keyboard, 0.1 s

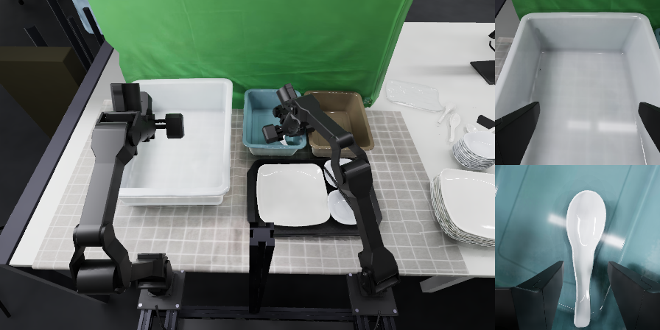R 138 814 690, -10 94 32, 95 0 32, 38. L -258 572 531, -3 66 75, 100 0 3, 86. Camera 863, 0 82 57, 100 0 0

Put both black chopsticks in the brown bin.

R> d2 r18 s6 i1 x1
